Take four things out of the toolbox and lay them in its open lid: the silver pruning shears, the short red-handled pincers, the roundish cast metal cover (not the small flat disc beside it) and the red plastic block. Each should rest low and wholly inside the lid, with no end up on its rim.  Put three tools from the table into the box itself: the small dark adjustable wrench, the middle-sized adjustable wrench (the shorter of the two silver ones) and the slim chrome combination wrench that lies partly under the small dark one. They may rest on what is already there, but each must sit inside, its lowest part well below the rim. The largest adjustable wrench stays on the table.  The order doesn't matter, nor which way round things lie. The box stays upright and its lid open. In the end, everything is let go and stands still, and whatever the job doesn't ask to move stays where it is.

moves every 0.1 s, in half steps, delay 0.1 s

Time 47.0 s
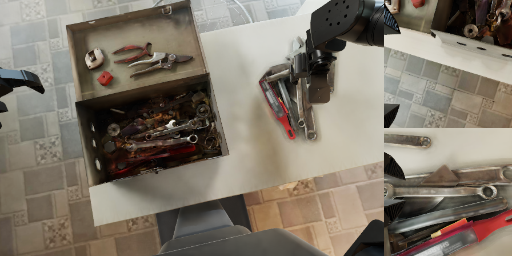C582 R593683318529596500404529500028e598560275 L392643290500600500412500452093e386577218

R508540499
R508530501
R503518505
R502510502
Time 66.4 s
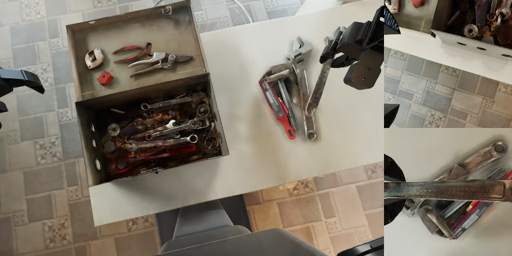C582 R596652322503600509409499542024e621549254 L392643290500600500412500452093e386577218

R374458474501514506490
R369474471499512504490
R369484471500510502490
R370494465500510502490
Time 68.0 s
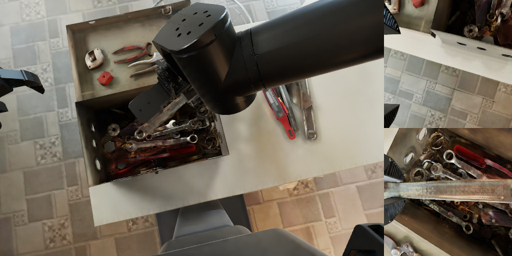C582 R494647294501600503434498575024e565545280 L392643290500600500412500452093e386577218

R439556489499510504490
R474582498498510502490
R488594502498508502490
R497602506498508500490
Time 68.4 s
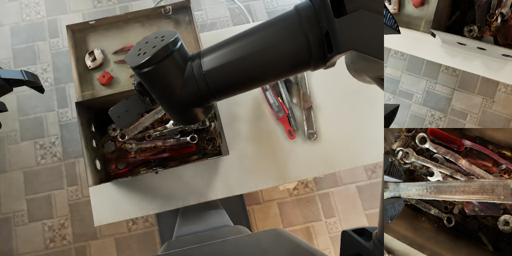C582 R484664292500600502440498580024e553560282 L392643290500600500412500452093e386577218

R499602506500508500490e491594505
R499574504e500578502
R498548498
R493520503
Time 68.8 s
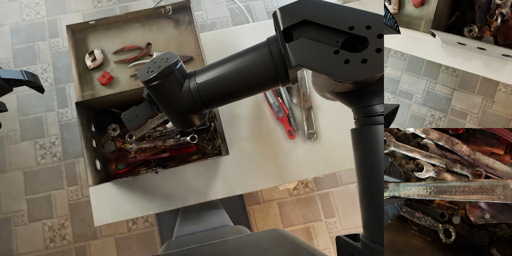C582 R484680292501600501443499582024e551573283 L392643290500600500412500452093e386577218

R495510507
R497504504500500500514
R497498504500500500511e508516499
R497496504500500500509e508514501
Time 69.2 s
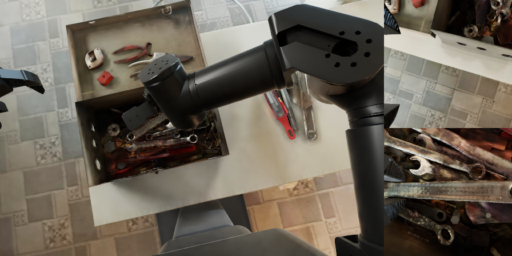C582 R484681293500600502443499582028e551575283 L392643290500600500412500452093e386577218

hold
hold
hold
R500488500
R500478498
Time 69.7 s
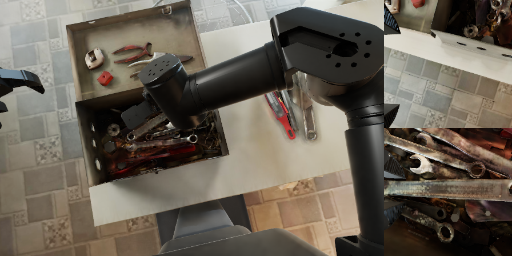C582 R484681292500600501443499582034e552575283 L392643290500600500412500452093e386577218

R504448501
R510424501
R530404502e552450505
R551398499e572446504
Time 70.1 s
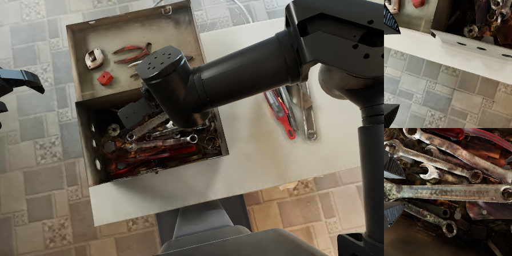C582 R486670292501600501443500582034e556570284 L392643290500600500412500452093e386577218

R567408498
R577418497
R594438495
R604454497
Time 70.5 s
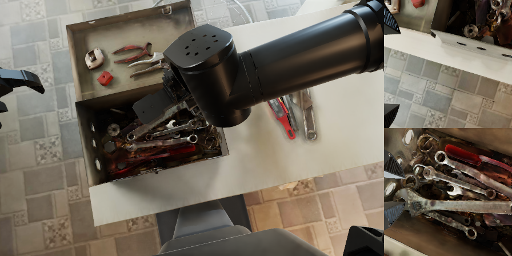C582 R503651291500600501443499582034e577558281 L392643290500600500412500452093e386577218

R616472497
R620478497500500500500
R622482495
R622482497
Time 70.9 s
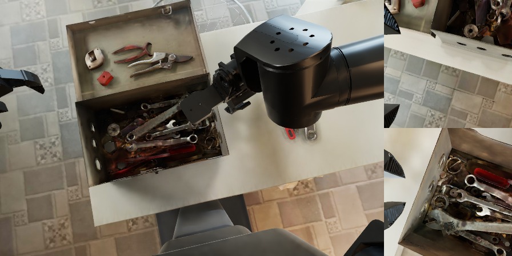C582 R528646291500600501443499582034e600553272 L392643290500600500412500452093e386577218

R608484495
R592488495498500500500
R561492497
R538494500
